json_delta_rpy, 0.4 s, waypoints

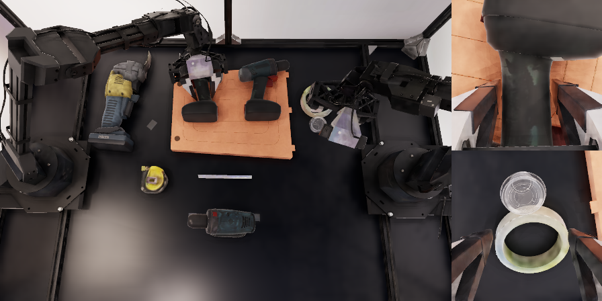R 151 -257 105, 7 8 -99, 26 96 10, 60. L 225 62 48, -49 -9 -87, -23 97 2, 38. Camera -147 -15 819, 27 2 -96, 2 -100 -1

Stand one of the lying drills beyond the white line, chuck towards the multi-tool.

{"right": {"position": {"x": -0.1, "y": -0.2, "z": -0.2}, "grip": 1.00}, "left": {"position": {"x": 0.7, "y": -1.9, "z": 39.6}, "rotation": {"roll": -0.4, "pitch": -0.4, "yaw": 0.0}, "grip": 0.00}}
